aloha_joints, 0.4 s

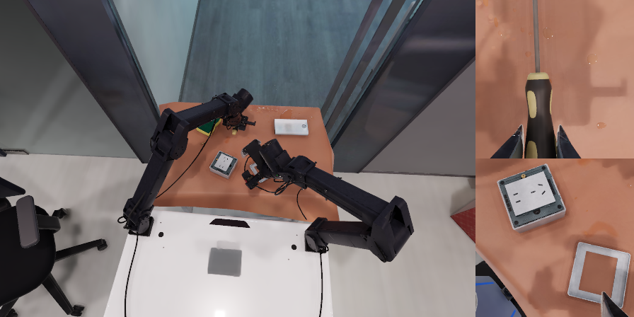R joints 48 67 44 -29 1 -1, 214 -78 159, 38 42 -82, 74 -68 0, 84. L joints -35 135 112 -45 -10 -25, 457 11 60, 34 -5 -94, -16 -99 -1, 22. Camera -177 -40 979, 46 3 -89, 9 -100 1
[-0.610, 2.365, 1.954, -0.791, -0.175, -0.432, 0.26, 0.845, 1.171, 0.763, -0.515, 0.022, -0.009, 1.00]

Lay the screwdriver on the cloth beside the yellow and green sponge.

[-0.461, 2.235, 1.781, -0.729, -0.092, -0.205, 0.14, 0.845, 1.171, 0.763, -0.515, 0.022, -0.009, 1.00]
